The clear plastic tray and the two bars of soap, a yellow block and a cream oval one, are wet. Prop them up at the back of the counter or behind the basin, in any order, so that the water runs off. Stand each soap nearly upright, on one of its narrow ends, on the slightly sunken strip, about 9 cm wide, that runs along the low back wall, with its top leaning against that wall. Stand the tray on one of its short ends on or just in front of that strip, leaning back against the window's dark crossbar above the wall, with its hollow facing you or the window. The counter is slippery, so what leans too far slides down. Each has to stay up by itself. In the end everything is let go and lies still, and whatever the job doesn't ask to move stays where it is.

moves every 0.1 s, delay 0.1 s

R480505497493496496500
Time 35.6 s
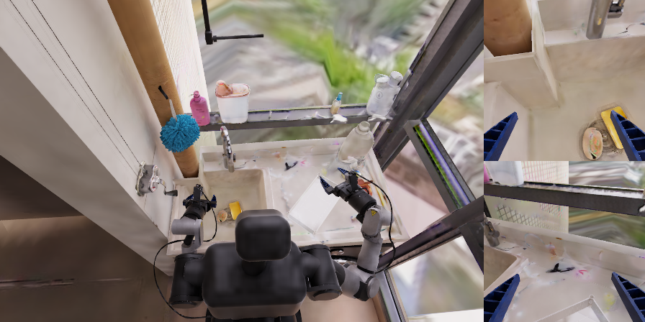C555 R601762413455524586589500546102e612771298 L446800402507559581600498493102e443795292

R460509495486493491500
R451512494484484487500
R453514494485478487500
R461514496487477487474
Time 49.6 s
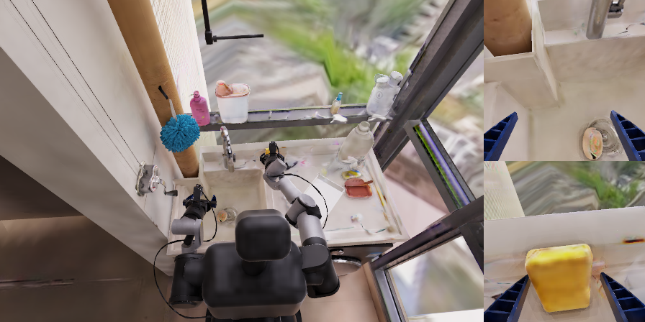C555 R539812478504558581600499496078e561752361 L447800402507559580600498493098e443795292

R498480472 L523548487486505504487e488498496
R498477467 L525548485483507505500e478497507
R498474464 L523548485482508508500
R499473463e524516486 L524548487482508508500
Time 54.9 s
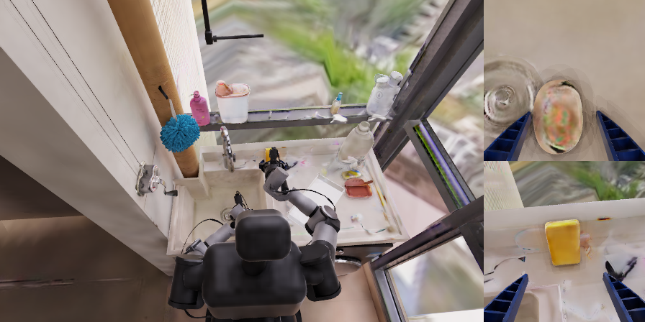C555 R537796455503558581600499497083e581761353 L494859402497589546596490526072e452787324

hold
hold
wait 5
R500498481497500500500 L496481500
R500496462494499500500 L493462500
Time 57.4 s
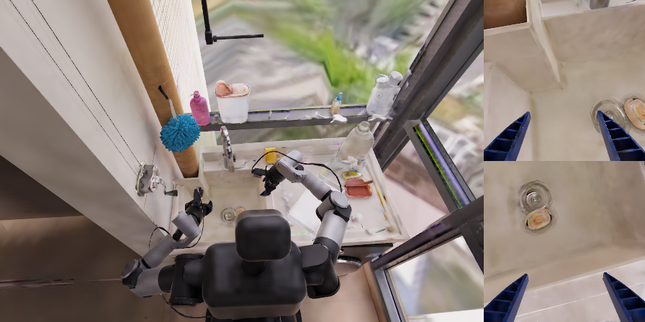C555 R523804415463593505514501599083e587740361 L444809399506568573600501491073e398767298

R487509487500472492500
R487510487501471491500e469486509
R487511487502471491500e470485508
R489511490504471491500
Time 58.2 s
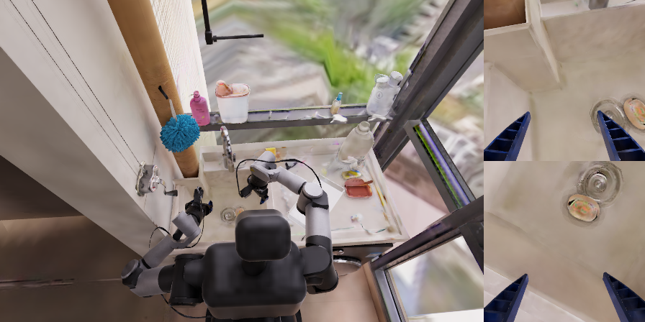C555 R513814405491599490435502576083e565735366 L444808399507568573600501490073e398767298

R486515490507471494500e485489501
R489515493508470494500
R487516493508470496500
R486517492508470497500
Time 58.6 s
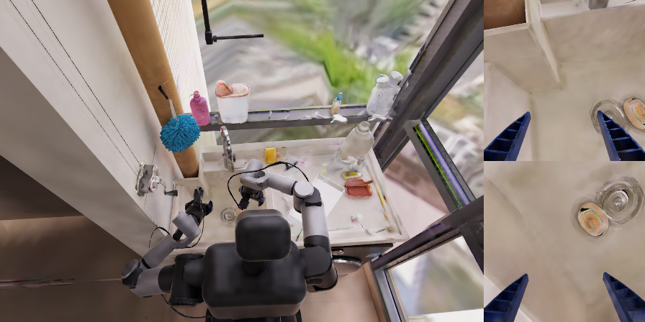C555 R508820403502600499410502543083e559733367 L444808399507568573600501490073e398767298

R485520491507470497500e492499499
R484523491507470498500e491500499
R483525494507472499500
R481529494507474500500
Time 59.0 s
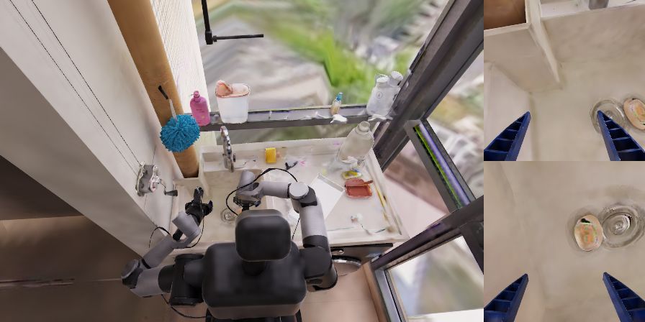C555 R501828401503599511400502503083e556734366 L444808399507568573600501490073e398767298

R481531494505481500500
R483531495502486500500
R485527499501492500500 Le502504497
R488524501501497500500 Le503504497
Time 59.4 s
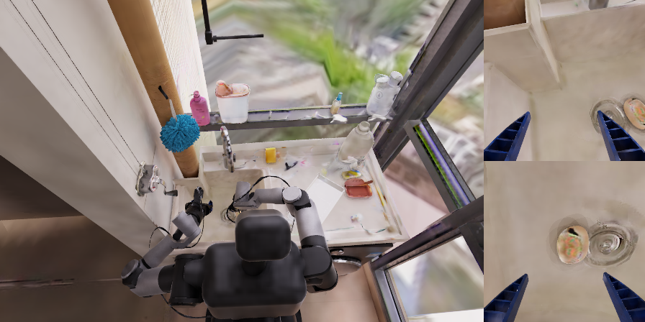C555 R494839400499598518403503477083e552740364 L444808399507568573600501490073e398767298

R493514500
R498505499
hold
hold
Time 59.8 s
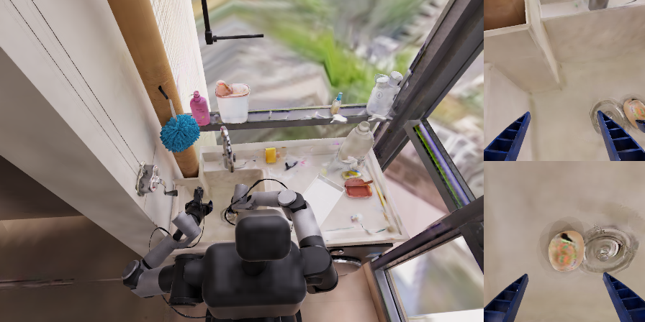C555 R492844400498598518403503476083e548744362 L444808399507568573600501490073e398768297

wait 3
R500513500504500499500
R500526500507500499500
R500532496506499498500
R501529497506500498500
R500522498503500499500
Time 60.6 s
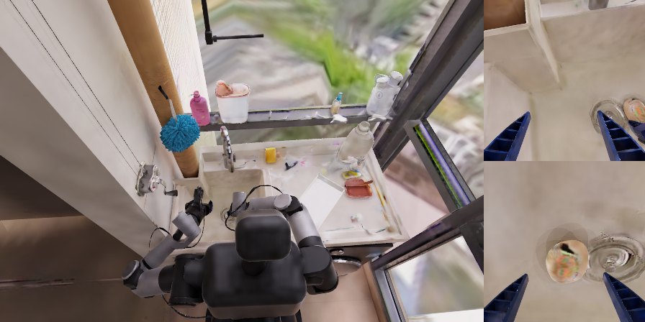C555 R491853401500596528403507476083e545749360 L444808399507568573600501490073e398768297

R501518497
R501512500
R501509499
R500504499500500500460e502507497
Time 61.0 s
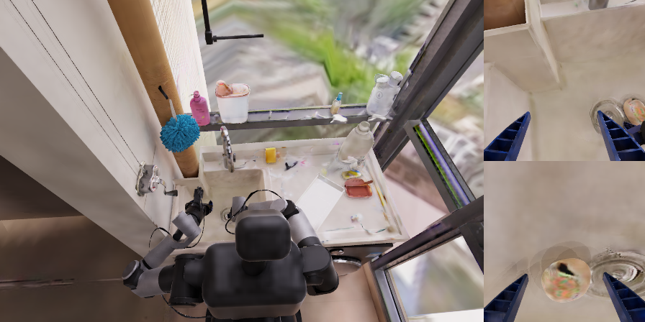C555 R491859400501596529403508476083e542753357 L444808399507568573600501490073e398768297

R500502499500500500460e503505498
R500501498499501501460
R501500499500501500460
R501500499500501500460
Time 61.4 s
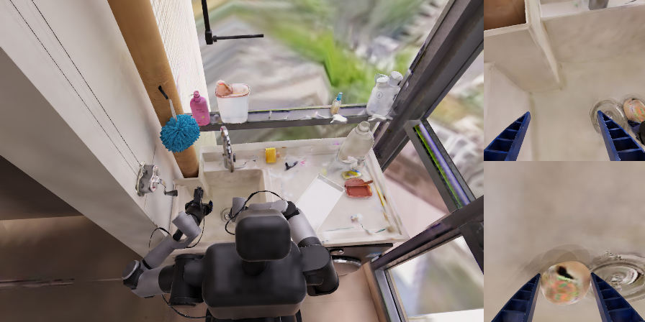C555 R491860400501596529403508475055e542755356 L444808399507568573600501490073e398768297

R500500499500500500460
hold
hold
hold
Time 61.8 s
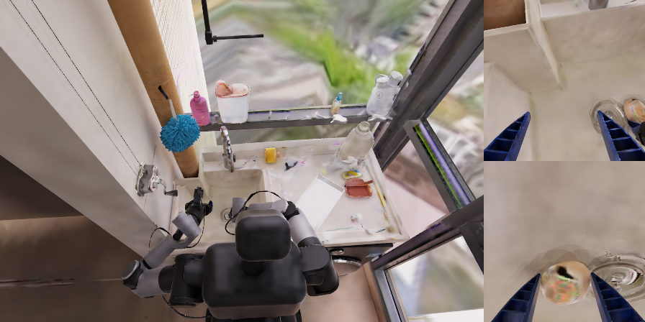C555 R491860400501596529403508475055e543754357 L444808399507568573600501490073e398768297

hold
R504485501
R508470502
R514454506
R519447505
R523444505
